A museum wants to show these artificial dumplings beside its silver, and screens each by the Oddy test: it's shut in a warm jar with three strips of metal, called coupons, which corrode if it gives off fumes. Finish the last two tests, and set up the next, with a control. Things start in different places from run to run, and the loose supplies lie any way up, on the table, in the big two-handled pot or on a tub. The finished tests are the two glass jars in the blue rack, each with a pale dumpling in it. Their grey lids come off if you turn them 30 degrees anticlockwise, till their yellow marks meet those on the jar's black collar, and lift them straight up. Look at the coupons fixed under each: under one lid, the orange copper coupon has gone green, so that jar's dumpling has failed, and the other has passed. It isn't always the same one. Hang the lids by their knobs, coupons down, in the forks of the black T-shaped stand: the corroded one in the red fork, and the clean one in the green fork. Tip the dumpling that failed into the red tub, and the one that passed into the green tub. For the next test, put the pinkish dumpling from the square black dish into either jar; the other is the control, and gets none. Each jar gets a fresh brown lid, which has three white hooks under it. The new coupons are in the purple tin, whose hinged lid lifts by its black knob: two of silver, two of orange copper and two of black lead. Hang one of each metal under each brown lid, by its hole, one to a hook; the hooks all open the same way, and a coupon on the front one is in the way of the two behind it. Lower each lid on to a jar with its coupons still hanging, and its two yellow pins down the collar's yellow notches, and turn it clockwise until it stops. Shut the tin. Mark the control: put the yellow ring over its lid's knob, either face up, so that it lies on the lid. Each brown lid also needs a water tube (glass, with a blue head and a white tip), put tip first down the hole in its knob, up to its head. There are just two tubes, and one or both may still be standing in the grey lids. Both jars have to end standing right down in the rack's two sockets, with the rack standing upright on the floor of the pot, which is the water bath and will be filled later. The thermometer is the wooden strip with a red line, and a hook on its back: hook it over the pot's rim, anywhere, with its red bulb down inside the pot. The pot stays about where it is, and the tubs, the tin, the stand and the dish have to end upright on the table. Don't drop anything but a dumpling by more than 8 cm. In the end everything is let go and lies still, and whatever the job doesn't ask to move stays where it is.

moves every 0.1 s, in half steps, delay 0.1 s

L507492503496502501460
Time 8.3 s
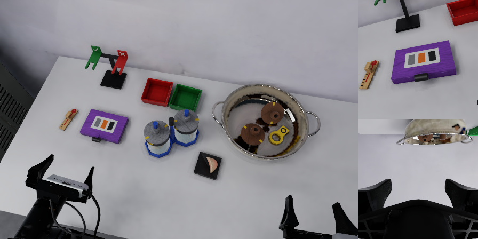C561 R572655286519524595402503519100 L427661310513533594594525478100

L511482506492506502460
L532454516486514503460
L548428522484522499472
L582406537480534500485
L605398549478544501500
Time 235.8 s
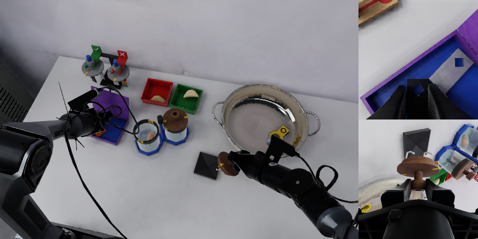C561 R532674318464578551416449518026 L422696355468585542582501558017

L497502495498498502494
L495500497498498502504
L498498498
L502496498
L504486501
L505476503
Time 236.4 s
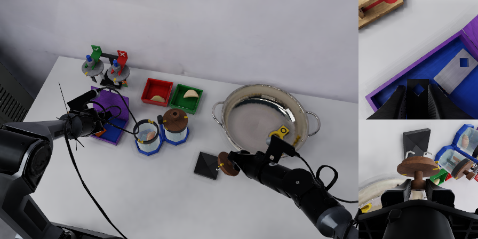C561 R532674318464578551416449518026 L422695354467585541581503559017

L505458505
L508442510505502497500
L516428515511504494500
L518422517513506493500
L541414508519514486500
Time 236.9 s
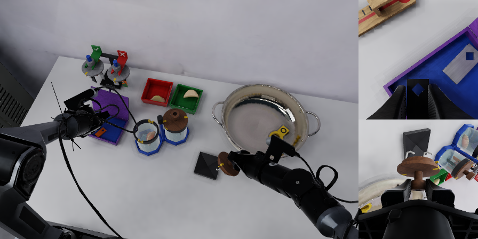C561 R532674318464578551416449518026 L421690351466586538581506559017

L563408497524524480500
L597402475532542470500
L626398460537558463500
L654406448542574460500
L667412441546582459500
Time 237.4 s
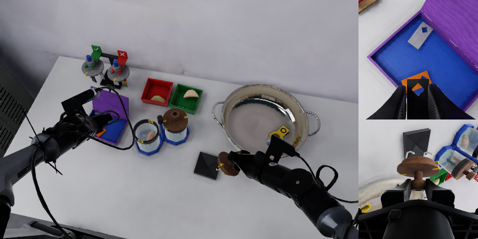C561 R532674318464578551416449518026 L433677344488584553591488540017

L676426435550588465500
L678434433551588471500
L673444432553584478500
L657448439549576481500
L620452458543554489500
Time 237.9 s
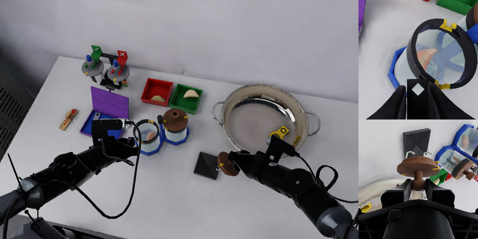C561 R532674318464578551416449518026 L467671327542567562591468473017

L619456456546548494500
L632464447549550502500
L644474438555552510500
L650476435558550514500
L650480437556542514500
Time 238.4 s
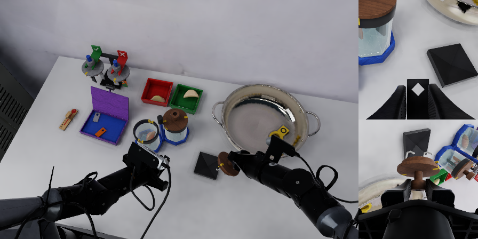C561 R532674318464578551416449518026 L489671314560556557575484436017

L648482439554534515500
L633486453545522511500
L619490464536514506500
L593490484527506500500
L573488498520500496500
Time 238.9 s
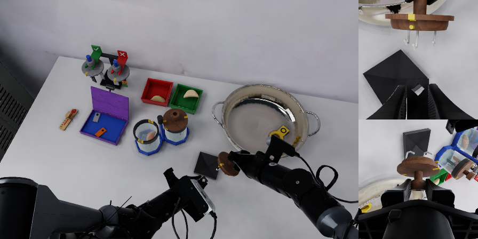C561 R532674318464578551416449518026 L514676302565551556557515419017

L548478506515498493500
L532470507510498490500
L524464505508498488500
L524464505508498488500
L524464505508498488500
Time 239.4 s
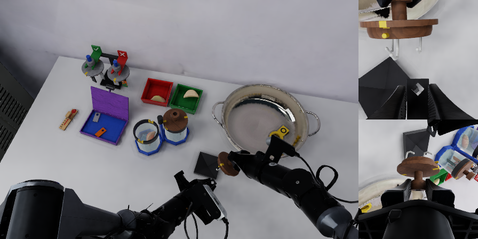C561 R532674318464578551416449518026 L519678302564551558556520420017

L524462505508498488500
L517470504506498490500
L509482502503500493500
L504490501
L502494500
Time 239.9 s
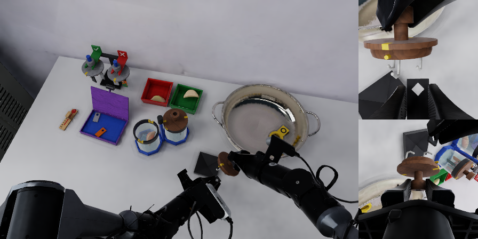C561 R532674318464578551416449518026 L522674303566546560558520421017

L502494500
L502494500
L502496500
L502496500
hold
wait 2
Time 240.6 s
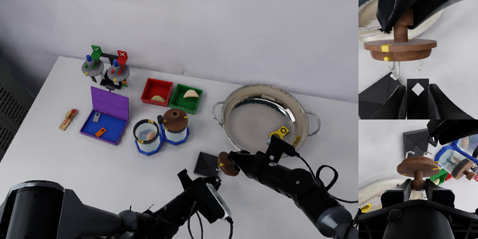C561 R532674318464578551416449518026 L522674302566546559558519421017

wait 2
L501502504502500498500
L503504505505500497500
L506508507507500494500
L506518509507500496500
L504524509507500496500
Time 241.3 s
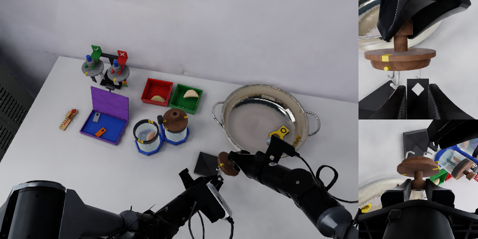C561 R532674318464578551416449518026 L524673303569541560558518421017

L504524509508500498500
L504524509508500498500
L504524511508500498500
L507524515
L512522516
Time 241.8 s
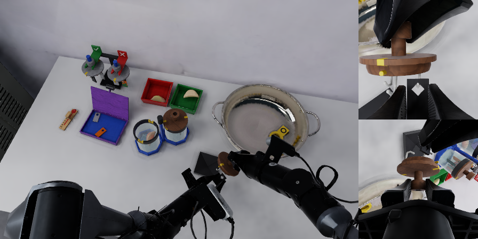C561 R532674318464578551416449518026 L526675305570535562559520422017

L514520515
L513518514
L511520512
L508520510
L508522507
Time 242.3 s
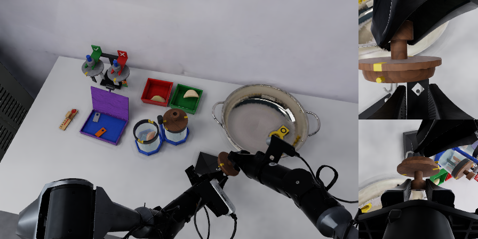C561 R532674318464578551416449518026 L528677307570535562559521422017

L505522505
L503522503
L501524504
L501524504
L501524504
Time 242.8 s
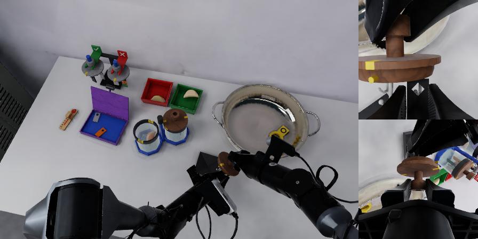C561 R533674318464578551416449518026 L529679308571535562559520422017

L498524502
L498522502
L496522501499500506500
L496522501499500506500
L496522501499500506500
L496522501499500506500
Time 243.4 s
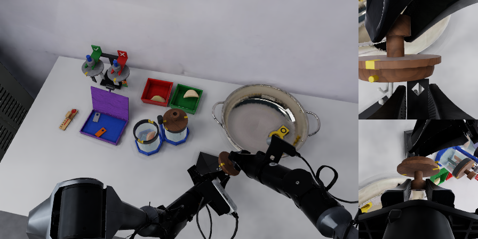C561 R533674318465578551415450518026 L530679308571533562559520422017

L496520501
L498510498
R501498504
R503498505
R503498503
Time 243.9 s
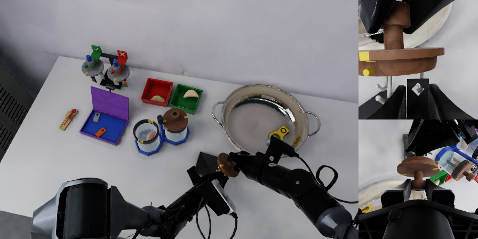C561 R532674317463579550416449518026 L529682308570535562559521422017

R503498503
R503498503
R503498503 L500498500500500500514
R503498503 L500498500500500500507
R503498503
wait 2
